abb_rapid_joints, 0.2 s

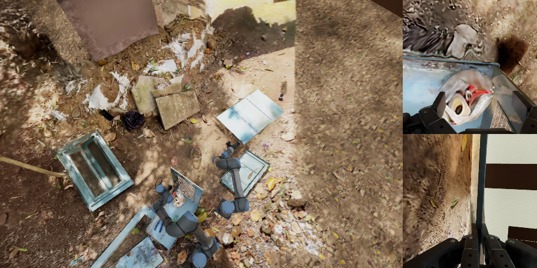R joints -141 -182 -62 47 36 -78, 215 -1075 157, -27 -95 -17, -3 -17 98, 7. L joints -105 -132 -88 -54 83 -20, 596 -80 262, -11 -10 -99, 9 -99 9, 87. Camera 129 15 2518, 22 -35 -91, -85 -53 0
T_ROB_R: MoveAbsJ [-141.5,-181.8,-61.7,46.5,36.4,-78.3], vmax, fine, tool0;
T_ROB_R: g_MoveTo 7.4;
T_ROB_L: MoveAbsJ [-104.9,-132.3,-88.1,-54.4,83.2,-20.4], vmax, fine, tool0;
T_ROB_L: g_MoveTo 86.8;

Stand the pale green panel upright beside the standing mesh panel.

T_ROB_R: MoveAbsJ [-141.8,-180.0,-65.2,48.3,37.5,-79.2], vmax, fine, tool0;
T_ROB_R: g_MoveTo 0.0;
T_ROB_L: g_MoveTo 87.6;
